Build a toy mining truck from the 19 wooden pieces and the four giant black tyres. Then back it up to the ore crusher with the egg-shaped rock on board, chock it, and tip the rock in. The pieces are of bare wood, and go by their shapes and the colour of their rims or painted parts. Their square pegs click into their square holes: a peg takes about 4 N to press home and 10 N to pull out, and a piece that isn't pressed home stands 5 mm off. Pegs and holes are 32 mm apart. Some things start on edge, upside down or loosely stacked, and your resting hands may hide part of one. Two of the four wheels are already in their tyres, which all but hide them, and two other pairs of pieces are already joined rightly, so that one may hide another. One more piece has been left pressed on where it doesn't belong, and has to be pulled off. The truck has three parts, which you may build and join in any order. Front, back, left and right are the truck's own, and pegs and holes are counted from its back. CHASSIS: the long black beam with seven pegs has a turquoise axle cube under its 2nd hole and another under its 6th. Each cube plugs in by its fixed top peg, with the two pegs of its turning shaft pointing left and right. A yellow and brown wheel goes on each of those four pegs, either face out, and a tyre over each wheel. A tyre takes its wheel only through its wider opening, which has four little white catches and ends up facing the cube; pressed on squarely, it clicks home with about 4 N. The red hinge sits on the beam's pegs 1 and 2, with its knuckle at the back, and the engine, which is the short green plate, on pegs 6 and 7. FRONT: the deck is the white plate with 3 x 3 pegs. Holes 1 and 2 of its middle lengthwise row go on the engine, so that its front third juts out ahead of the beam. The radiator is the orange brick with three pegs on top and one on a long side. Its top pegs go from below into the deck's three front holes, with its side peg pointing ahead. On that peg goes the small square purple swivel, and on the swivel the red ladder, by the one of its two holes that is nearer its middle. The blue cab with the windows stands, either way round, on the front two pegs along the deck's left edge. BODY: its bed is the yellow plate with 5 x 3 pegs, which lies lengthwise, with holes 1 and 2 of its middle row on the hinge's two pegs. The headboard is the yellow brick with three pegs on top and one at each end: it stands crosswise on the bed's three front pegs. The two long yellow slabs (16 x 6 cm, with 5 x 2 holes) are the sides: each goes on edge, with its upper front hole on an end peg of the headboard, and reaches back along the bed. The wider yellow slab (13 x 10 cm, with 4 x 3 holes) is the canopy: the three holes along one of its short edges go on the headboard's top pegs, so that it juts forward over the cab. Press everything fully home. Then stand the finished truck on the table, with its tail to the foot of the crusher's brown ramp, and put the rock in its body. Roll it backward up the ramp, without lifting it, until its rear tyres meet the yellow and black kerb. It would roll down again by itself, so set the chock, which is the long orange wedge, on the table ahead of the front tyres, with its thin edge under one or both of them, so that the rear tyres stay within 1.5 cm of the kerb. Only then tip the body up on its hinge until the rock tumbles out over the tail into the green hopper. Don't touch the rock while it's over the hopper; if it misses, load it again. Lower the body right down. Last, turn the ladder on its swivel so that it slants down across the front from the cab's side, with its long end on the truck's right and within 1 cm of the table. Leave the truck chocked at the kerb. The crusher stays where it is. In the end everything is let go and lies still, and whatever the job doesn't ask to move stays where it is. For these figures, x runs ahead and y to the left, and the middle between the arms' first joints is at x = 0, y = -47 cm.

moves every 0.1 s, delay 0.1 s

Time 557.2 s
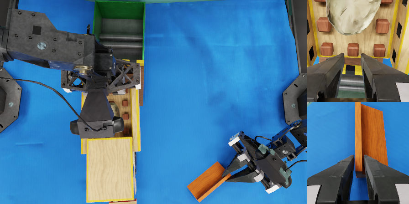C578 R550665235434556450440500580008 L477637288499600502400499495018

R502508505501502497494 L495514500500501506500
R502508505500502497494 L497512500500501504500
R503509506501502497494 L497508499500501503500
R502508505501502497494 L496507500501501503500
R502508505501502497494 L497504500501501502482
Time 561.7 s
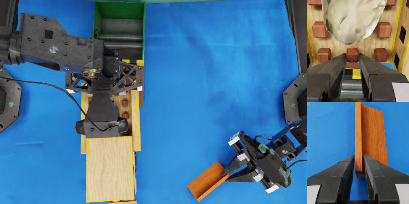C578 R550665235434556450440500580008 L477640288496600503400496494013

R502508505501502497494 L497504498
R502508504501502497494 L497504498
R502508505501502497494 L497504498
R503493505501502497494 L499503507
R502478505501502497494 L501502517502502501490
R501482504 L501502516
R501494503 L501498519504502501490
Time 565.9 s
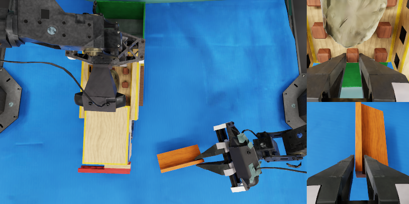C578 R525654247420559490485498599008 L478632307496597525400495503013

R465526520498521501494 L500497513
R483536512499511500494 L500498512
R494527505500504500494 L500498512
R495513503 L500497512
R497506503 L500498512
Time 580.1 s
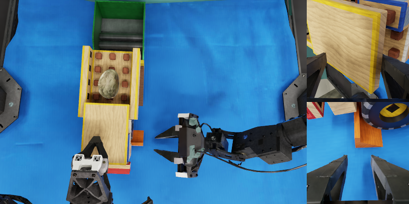C578 R505661256417556504506501600024 L473626253502563578495578437061

L500444520498499497500
L501446524498499497500
L500447526498498496500
L500449530499497496500
L500450532499498496500
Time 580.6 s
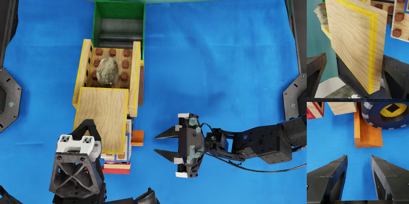C578 R505661256417556504506501600024 L474607260502565576494576435061

R501502501 L500453534499499497500
L499454536499498497500
L498456537499498497500
L499459538498498496500
L499471527499499496500
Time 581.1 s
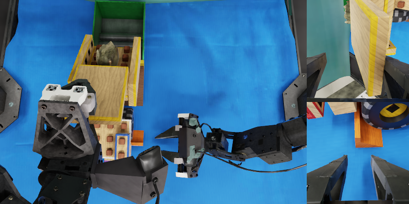C578 R505661256417556504505500600024 L475591274501567575495575434061

L498483514500499497500
L498490504
L498491502
L498491502
L498492502
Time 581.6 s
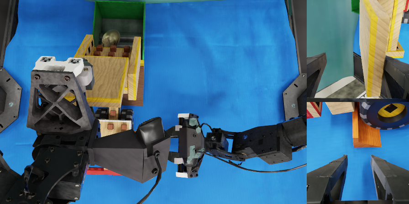C578 R505661256417556504505500600024 L475589277501567575496575433061

L499493501
L498492502
L498493501
L498493501
L498492501
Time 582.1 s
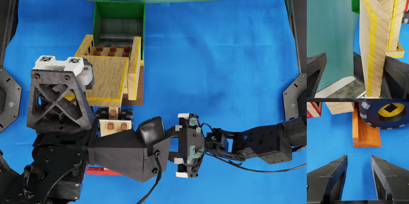C578 R505661256417556504505500600024 L475589277501567575496575433061

L498492501
L498492502
L498493501
L498492501
L499493501
L498492501
L498492501
L498492501
L498492502
L498492502
L498492501
L498492501
L498492502
L498492501
L498492501
L498493501
L499493502
L498493502
L498492502
L498492501
L498493501
L498492501
L497503488
L497514476
L498526468501501499500
L498534463502502500500
L498538465
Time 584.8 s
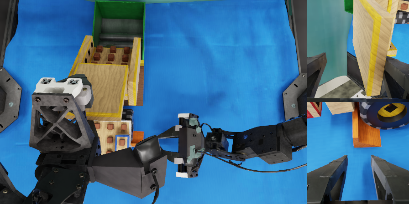C578 R505661256417556504505500600024 L474596269502566575499575434061

L498540469502502501500
L498541472502502501500
R499499498 L498542475
L497542478502501500500
L497543481
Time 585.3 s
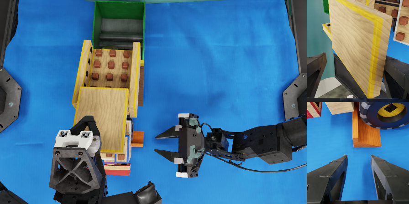C578 R505661256417556504506501600024 L474614258502565576499576435061

L497537487503501501500
L497530490
L497526492
L497525494
L497526494
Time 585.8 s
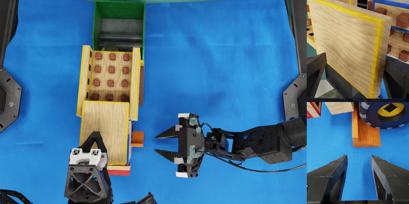C578 R505661256417556504506501600024 L474628254503564577498577436061

L497525494
L497511486
L496499477
L496477473
L495463472
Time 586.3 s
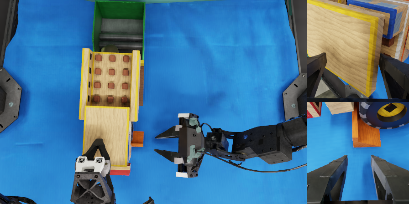C578 R505661256417556504506500600024 L474632249502563577498578437061

L491468478491498488484
L487480484481496477484
L483488485472494471475
L479492486468493472482
L479496486466491474474
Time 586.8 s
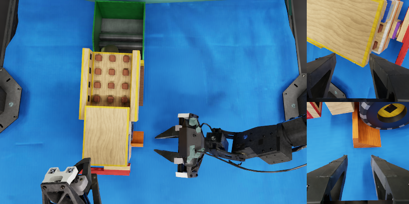C578 R505661256417556504506501600024 L469624242518580558526553419030

L479500488465490476482
L480508488467491481479
L480515488470492484487
L486537491481496491500
L490555494492500497500
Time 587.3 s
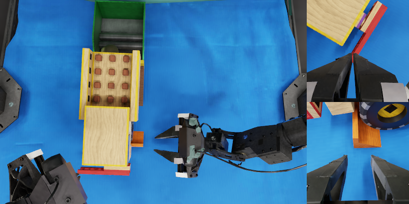C578 R505661256417556504506501600024 L463630238537590522550501413000

L493559497
L495555500501503501500
L495535500501503501500
L497517500
L496507499
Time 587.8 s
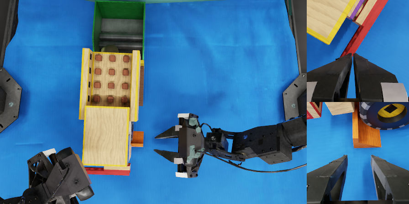C578 R505661256417556504506501600024 L462647238538591519549498413000

L496505500
L496504499
L496504500
L496505500
L496504500
L497504500
L496505500
L496504500
L495505499
L496506500
L496505500
L496505499
L496505500502502501500
L496503500
L496505499
L496504499
L496504499
L496505500
L496504499
L496504500
L496504499
L496504499
L496504500
L496504500
L496503499
L496504500
L496504499
L496503500
L496504499
L497503499
L496504499
L493511500503502501500
L490517500504503501500
L491521501503503501500
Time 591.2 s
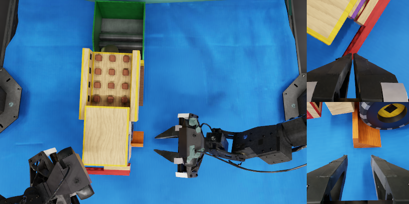C578 R505661256417556504506501600024 L461650238538590521548500412000

L494522501502503501500
L495521502
L497519503
L497516502
L497511501
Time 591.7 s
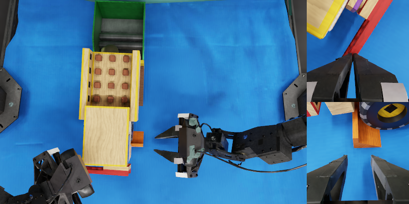C578 R505661256417556504506501600024 L460657239538590521546501411000

L497509502
L498509502
L497512503
L497512503
L498511503
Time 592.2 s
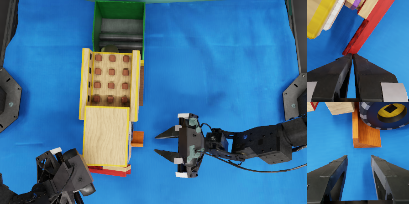C578 R505661256417556504506501600024 L460661239538590521546501411000

L498507503
L498505503
L498503504
L498504504
L498503502
L498502503
L497503503
L498502503
L498503502
L498503503
L498503503
L498503503
L498502503
L498502503
L497503503
L498503503
L498503502
L495488500
L492474498
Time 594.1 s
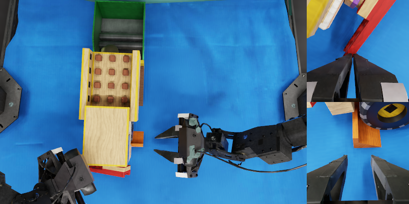C578 R505661256417556504506501600024 L459661239537590522546502411000

L492462491501501500514
L492457483499502499507
L494471481499501499536
L496484482499501499531
L498491484499501499521
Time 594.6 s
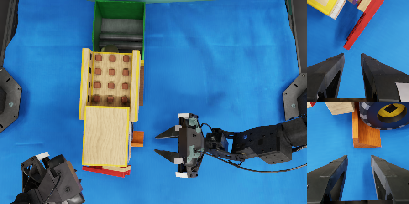C578 R505661256417556504506501600024 L457649235537590523547503412035

L499495486
L500497487
L500498488
L499498487
L499498490
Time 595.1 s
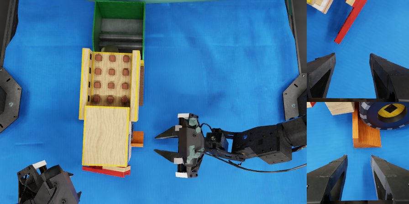C578 R505661256417556504506501600024 L456648231538590522547502412039

L499498492
L499499495
L500499496
L499499496
L499499496
L499498495
L500499495
L499498495
L500497496
L499499496
L499498496
L499498496
L500498496
L500499495
L500498496
L500498496
L500498495
L500498495
L499499496
L499499496
L500497496
L500498496
L500498496
L500498496
L500498495
L499498496
L499500497
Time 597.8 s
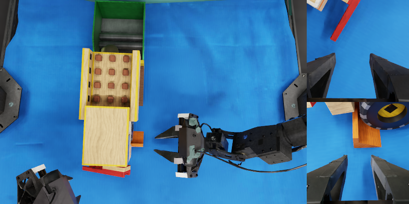C578 R505661256417556504506501600024 L456648230538590522547502412039

done
